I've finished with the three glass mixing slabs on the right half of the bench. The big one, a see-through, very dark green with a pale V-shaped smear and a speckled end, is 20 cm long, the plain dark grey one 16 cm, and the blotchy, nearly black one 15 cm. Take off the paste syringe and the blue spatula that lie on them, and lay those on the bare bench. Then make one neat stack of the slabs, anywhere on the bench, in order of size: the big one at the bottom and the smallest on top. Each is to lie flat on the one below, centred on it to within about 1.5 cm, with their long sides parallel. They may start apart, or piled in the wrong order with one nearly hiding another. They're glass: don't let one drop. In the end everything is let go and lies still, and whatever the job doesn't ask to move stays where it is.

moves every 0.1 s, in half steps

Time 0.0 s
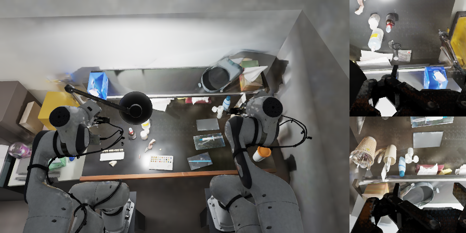C557 R583709392498586551400500497088e572670240 L406714381497588547400497500088e419673231

R496518502497508503500 L528500488501508501495
R492534503496518504500 L556500475503516503495
R489546506493522505500 L575500466504518501500
R493528507496514502500 L546500477501510501500
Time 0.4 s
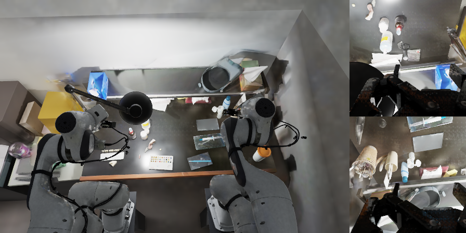C557 R582715392501587549400497507088e570668241 L415714378500587549401495509083e416678227

R493526507494512503492 L542502481501512501495
R492532506495518506492 L554500479501516501495
R489544506493522505494 L574500467501518501500
R495528506497514503500 L547500475501512501500
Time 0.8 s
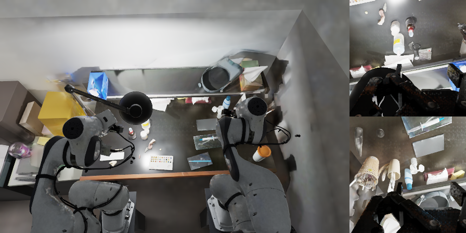C557 R580723394504590544402495520080e566665245 L427714372505587550402494520078e411685223

R493526505497512503500 L543500480503512503495
R490534505496518504500 L553502478503514503495
R488546508493522505500 L574502467503518503500
R493530507496514502500 L547502475501512501500
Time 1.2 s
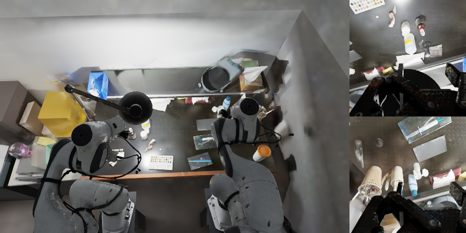C557 R578730394506591540405493532080e564662249 L438714368508586551405491530073e405691222

R495526506496512504492 L543500480501512501500
R492532503495518506492 L553500478501514501500
R489544506493520505495 L572500469504518501500
R495528509496514502500 L546502477503512500500
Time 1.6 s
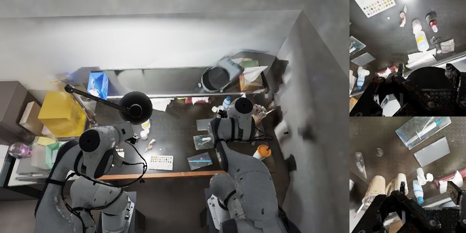C557 R577736395508593536410491543072e562659254 L449713363513585551409489540073e399693222

R493526505497514503500 L544502478501510501491
R490532505496518504500 L554502477500514503491
R488544508493520505500 L572500469503518503493
R493530507496514504500 L546500480501512501500
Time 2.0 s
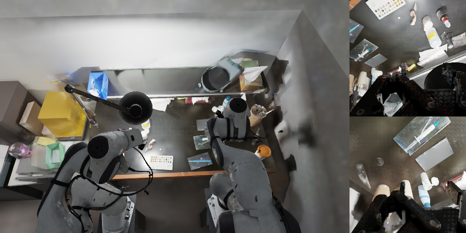C557 R575743396509594531416490554072e560655259 L460713358517585551414487549064e393694224

R495528506496514504492 L545502484501510499495
R490532505496518504492 L556504484501512499495
R486548506493520505494 L576506477503516500495
R492528509497512503500 L546506485500510500500
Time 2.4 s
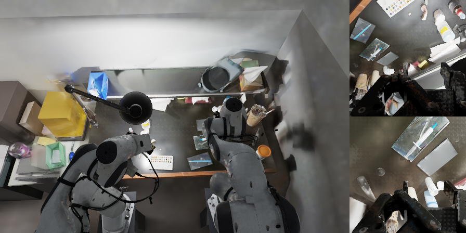C557 R573750396509596527423489563063e559652265 L470714354521584550418487556058e389692227

R495524506496514504500 L543506488500506497495
R492532503495520506500 L555510488500508494495
R487548505490522505500 L576514483501510493495
R486546512493522505492 L574520487500508492495
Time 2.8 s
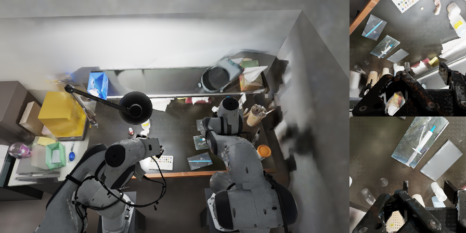C557 R572757397509597522432490573063e558649273 L481716351527583549421489561053e387688230

R488542510495522506492 L570520492501506490495
R488542508495520506495 L571522494501506490495
R489544506493520505500 L571526497499504486495
R488544510493522505500 L571528500498502485495
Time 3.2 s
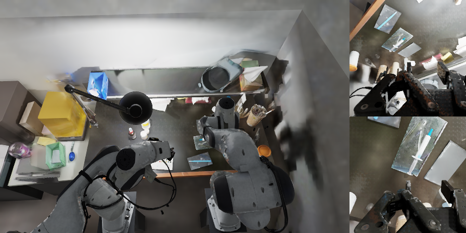C557 R569767398508598515447491584055e558646285 L497721350536580548423497564046e388678236

R488544510495522506500 L569532501498500485500
R493526507497512503500 L541518500500500492500
R493524505496512504492 L541520503500500489495
R492530503494518503492 L550524505496498483495
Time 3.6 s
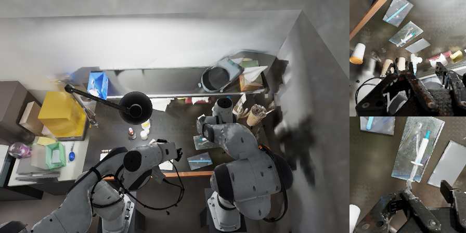C557 R568772399507599512456492589053e559644292 L505724350542578547423503564043e390671241

R487546505492520506494 L570540507495498479500
R492530509496512504500 L547528508498498487500
R493526507497512503500 L544520505498496487495
R492530506496518502500 L550524505496496483495
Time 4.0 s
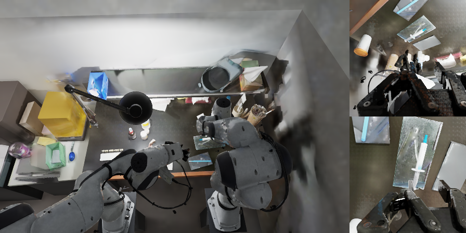C557 R565780400504600507469495595047e562643303 L517731351551573546423515562036e398658253

R487544505493518505500 L564538510496496480500
R493532510496512504500 L549530512498498485500
R496522507497510503492 L538516506498498487494
R493518502497512500492 L533512500498498487494
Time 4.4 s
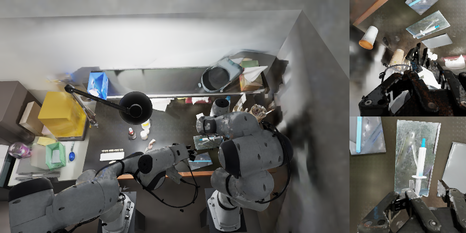C557 R564786401502600503478497598042e565643311 L526736353557568546423524560030e409648267

R493522502496510502494 L531520504497498489500
R497518506497508503500 L527516509498498490500
R497512506499506501500 L523508505498500493500
R497510503499504501500 L517506499
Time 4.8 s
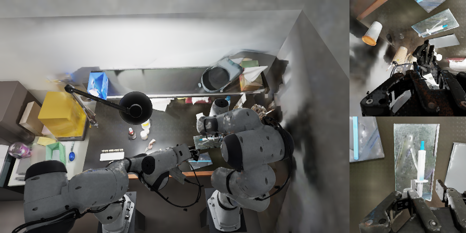C557 R563790401501600501484499599039e568644316 L531739354561565546424529558028e415644278

R496510502499504501500 L514508502498500496500
R497510503499504501500 L514506502500498494500e520492540
R497508503500504500500 L514510502
R497508503500504500500 L516510501498500496500
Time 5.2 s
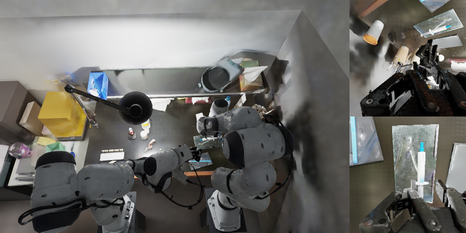C557 R562791401500600501487499599039e569644318 L534741354562564546425532558028e419643284

R499506501 L510502504
R499504501 L502502504
hold
hold
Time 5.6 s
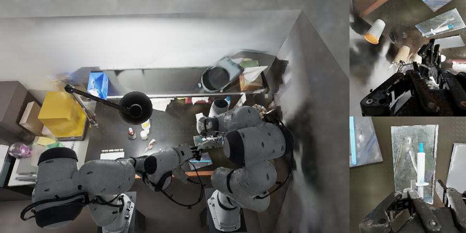C557 R562792401500600501487499599039e570645320 L535741355563563545425533558028e420643287

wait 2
R506530503
R507554504
R509564505
R507538507
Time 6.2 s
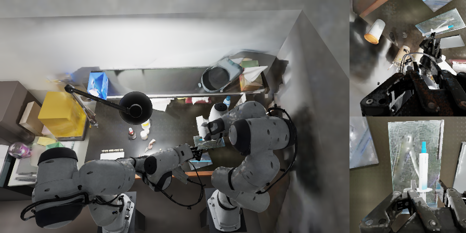C557 R563801402499600500487500599039e577648329 L535741355563563545425533558028e420643287

R504520504
R500520500
R500528500
R504524504
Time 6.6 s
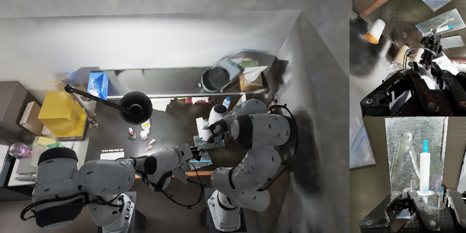C557 R564806402500600500487500599039e580650334 L535741355563563545425533558028e420643287

R502516504
R500510500
R500512500
R501514501
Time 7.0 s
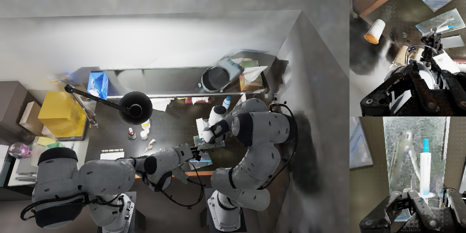C557 R564808402500600500487500599039e581651337 L535741355563563545425533558028e420643287

R499516501
R500510500
R500504500500498500462
R501500501500498500462
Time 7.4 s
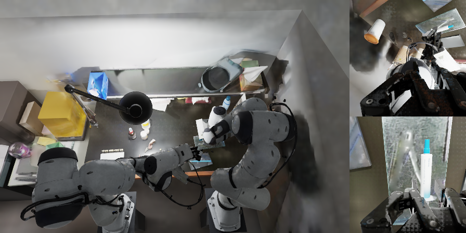C557 R564810402500600500487500599035e582652339 L535741355563563545425533558028e420643287

R500500500500500500466
R500500500500500500476
R500500500499500499484
R500500500499500499484
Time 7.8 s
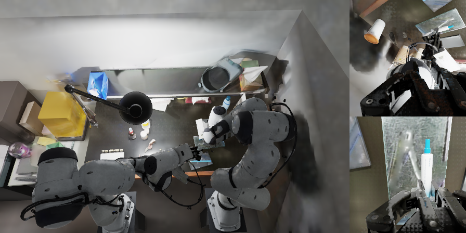C557 R564810402500600500487500599017e582652338 L535741355563563545425533558028e420643287

R507480495500500500484 L506522503500510511500
R512462492 L509546505499522521500
R533456482 L511556515495526526500
R544468473 L511552515497526524500
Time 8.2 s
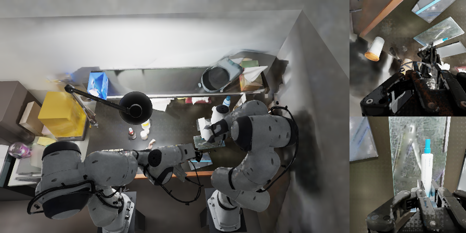C557 R568804400500600501487500599017e579648331 L536750356559572536431523568028e423642293

R557488468 L512546508498526523500
R562496468 L510542507497524521500
R548498474 L507532510496516516500
R548498474 L507530510498516514500
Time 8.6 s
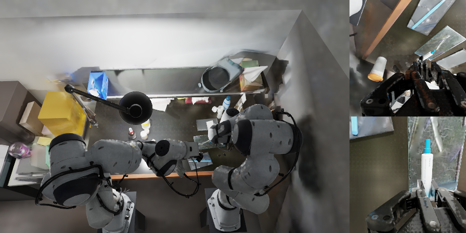C557 R580803394500600500487500599017e579646326 L537758357553581526439515578028e426643300

R554498471 L509538505499520518500
R555498472 L507536510498516517500
R555500472 L510530512498516517500
R554500471 L507536504497520519500
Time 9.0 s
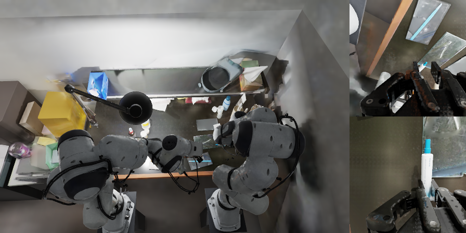C557 R589803389500600500487500599016e579645323 L538765357547586520447510584028e431643303

R553500472 L506534508498516517500
R548506474 L512536511498518517500
R546512477 L509546508497524521500
R540526480 L510554512495528526500
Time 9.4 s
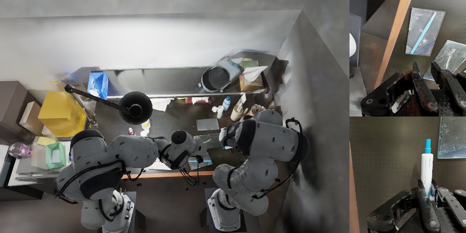C557 R601804383500600500487500599016e582646322 L539775359534593510462504592028e442646304

R526538489 L513552512498526526500
R507534498 L512550511498526526500
R504522501 L509550511497526524500
R500508503 L510546512495524523500
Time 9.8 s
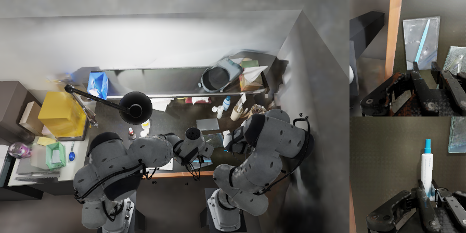C557 R603810382500600500487500599016e589648327 L541786360518598504480500598028e456651304

R497506503 L510538509497520519500
R501506501 L510528507499516516500
R501504501 L504514504499510510500
R501500501500500500523 L503512506499508507500
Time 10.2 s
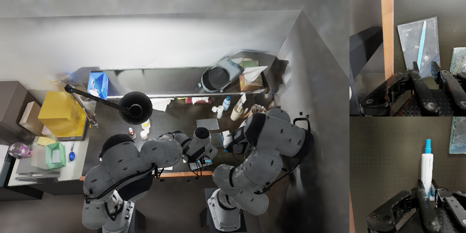C557 R603811382500600500487500599017e590649328 L542792361508600502490499600028e464655305

R499500501500500500523 L502512504497508506500
R500500500500500500522 L504516504498508509500
R500500500499500499512 L506514503498508509500
L507512504499508507500
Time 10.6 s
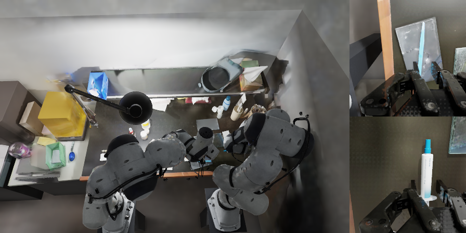C557 R603811382500600500487500599039e590649328 L543795362503600501495500600028e467657305

L503512506499508507500
L502512504499506507500
L503504503
hold
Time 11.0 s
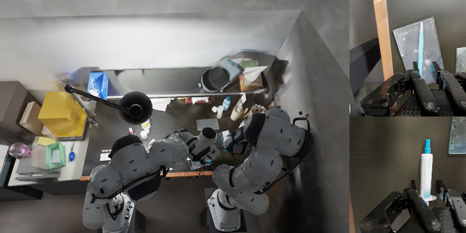C557 R603811382500600500487500599039e590649329 L543797362499600500499500600028e470659306

hold
hold
hold
hold
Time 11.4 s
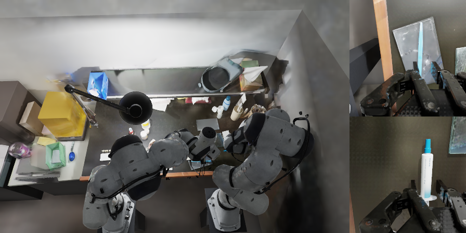C557 R603811382500600500487500599039e589649328 L543797362499600500499500600028e470660306

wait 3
R500484500 L500530500
R500472500 L500554500
R499470499 L503558503
R497470497501500501505 L506540503
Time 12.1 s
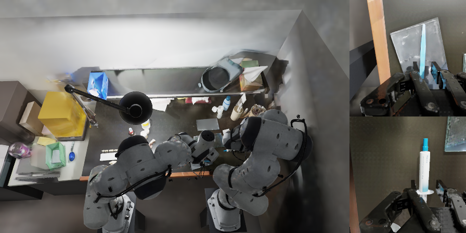C557 R603806382501600500487500599040e585646324 L543806362499600500499500600028e474663307

R499472499500500503505 L506522503
R500476497 L500518503
R497480497 L501514501
R497484500 L504506498
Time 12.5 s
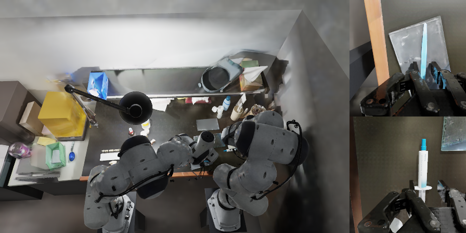C557 R603802382500600500487500599044e579645319 L543808362499600500499500600028e476665308

R499480499
R497482500 L501504501
R496490499 L501504501
R499496499 L501506501
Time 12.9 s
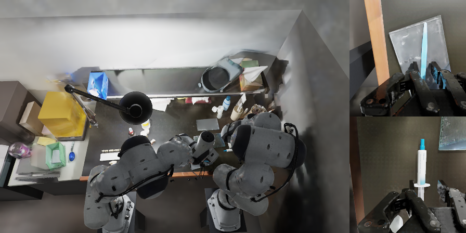C557 R603799382500600500487500599044e576644316 L543808362499600500499500600028e476665308

L501508501
L501510501
L501510501
L501510501
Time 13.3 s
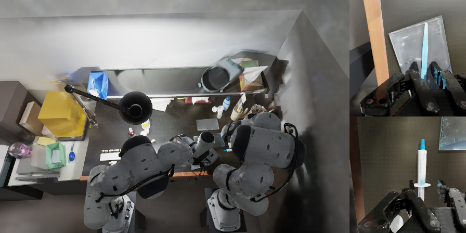C557 R603798382500600500487500599044e576644316 L543810362499600500499500600028e477665308

L503508503
L503510503
L501512501
L500510500
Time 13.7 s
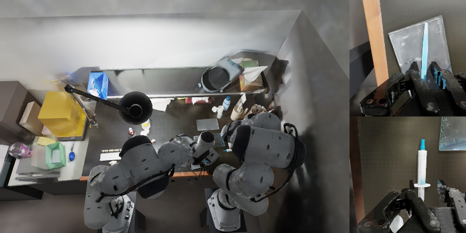C557 R603798382500600500487500599044e576644316 L543810362499600500499500600028e477666308

L499510501
L499510501
L499510501
L499510501
L499510501
L499510501
L499510501
L499510501
L499510501
L499510501
L499510501
L499510501
L499506501
L499502501
L499502501500500500473
L499504501500500500473
L499504499500500500475
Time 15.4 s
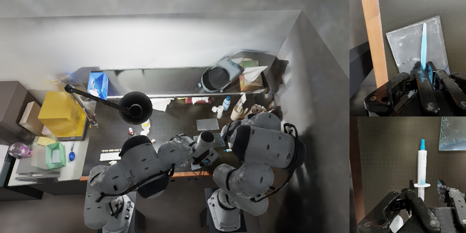C557 R603798382500600500487500599044e576644316 L543810363500600500499500600012e477666308

L500504497500500500486
L500504497500500500492
L499504499500500500492
L499504499500500500492
L499504499
L499504499
L499504499
L499504499
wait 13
L493486505500496500492
L489470509500492500492
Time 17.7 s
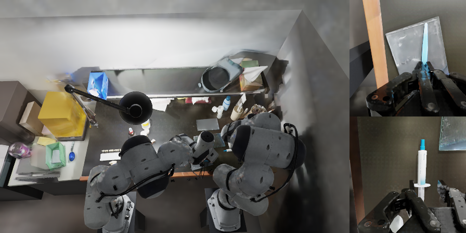C557 R603798382500600500487500599044e576644316 L543809363500600500497500600009e476665308

L477466522500482500492
L469472531501474501492
L458492540501468501492
L461496540503466500492
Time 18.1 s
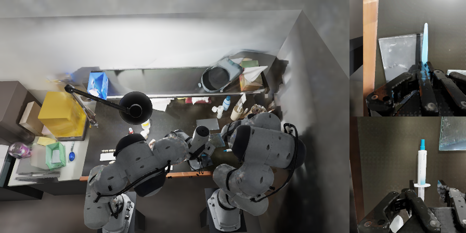C557 R603798382500600500487500599044e576644316 L536805369499600500477500597009e473662309

L461494543501466499492
L459492541500466500492
L459494541499466499492
L461494540500466500492
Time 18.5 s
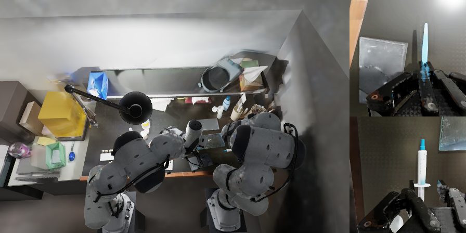C557 R603798382500600500487500599044e576644316 L528805377499600500456500590009e472662311

L461494540501466499492
L461494543501466499492
L463496540500468500492
L469498534500472500492
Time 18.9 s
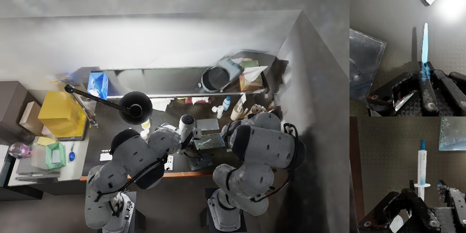C557 R603798382500600500487500599044e576644316 L519805386499600500433500574009e471662314

L481498523500480500492
L489508517500488500492
L492512514500492500492
L495516512501494499492
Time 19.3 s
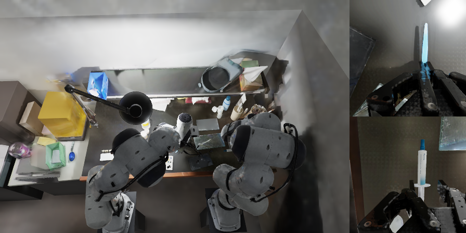C557 R603798382500600500487500599044e576644316 L516807389499600499427500568009e471663315

L499512510501494499492
L500510506
L502510504
L504506504
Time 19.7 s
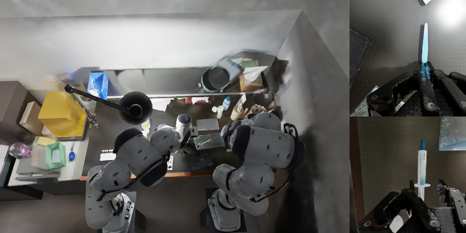C557 R603798382500600500487500599044e576644316 L515810389499600500425500566009e473665316

L504506504
L504504504
L502502504500500500520
L503500506500500500520
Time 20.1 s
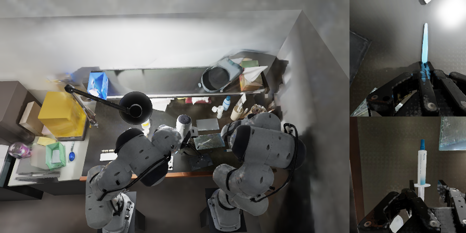C557 R603798382500600500487500599044e576644316 L515811389499600500425499566013e474665317

L503496506501500499520
L502498504501500499510
hold
hold
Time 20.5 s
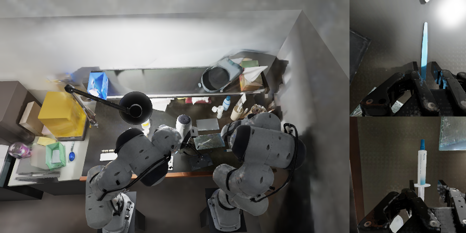C557 R603798382500600500487500599044e576644316 L515811390499600500425499566028e474665317

L503496503
hold
hold
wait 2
R487498520500484500500 L501480501
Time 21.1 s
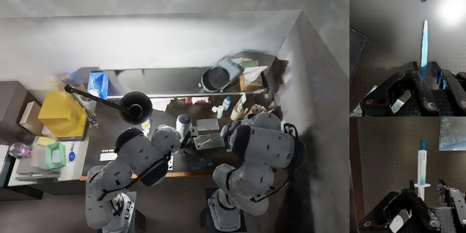C557 R603798383500600500484500599044e576644316 L516811390500600500425500566028e473665317

R475496539500468500500 L503460506499496499500
R465496552500464500500 L509454514497490497500
R468496547500464500500 L512466519497488497500
R471496546500464500500 L521486527497484497495
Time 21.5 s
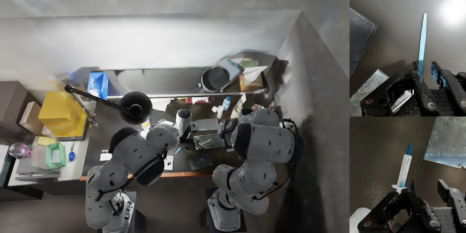C557 R597798391500600501462500592044e577644319 L517803392502600499421502562028e470662316

R471496546499464501500 L527492533497480494495
R472498548499464501500 L528492537495478493494
R474498546499464501500 L528494537495478493500
R473498544501462501500 L530494536495478493500
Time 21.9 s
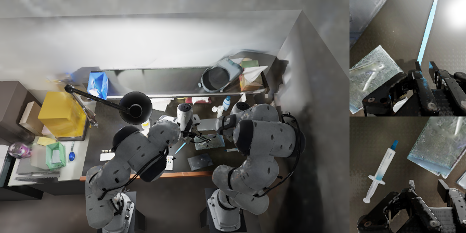C557 R591797401499600501438499579044e580646324 L522801399507600497413508549021e471664319

R475498545500462503500 L530496536495478493500
R479500543500464503500 L528496537495478493500
R481502545499464504500 L530494538497478492500
R482502543500464506500 L530496538497478492500
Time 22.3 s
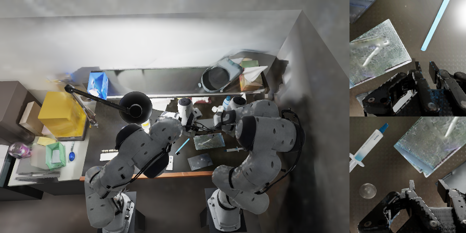C557 R586797411496600501417496555044e583648330 L529799408514599496406515531021e473668324

R482502543502464507500 L527500539497480492500
R485504543502466507500 L528500540497480492500
R487504540502466507500 L528500540497478492500
R489504539502464507500 L528500540500478492500
